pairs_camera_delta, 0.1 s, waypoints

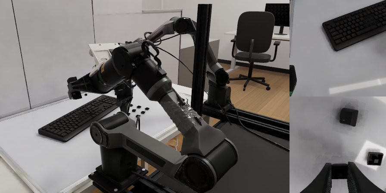R -85 63 1030, -2 93 38, 25 -36 90, 16. L -153 -17 670, -56 29 78, 76 -19 62, 100. Camera 480, 0 -93 -36

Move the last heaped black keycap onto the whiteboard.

R: position x=-3 y=+11 z=+5 rotation rx=+0.5 ry=-1.0 rz=+0.2 grip=-6 | L: position x=+0 y=+0 z=+0 rotation rx=+0.0 ry=+0.1 rz=+0.0
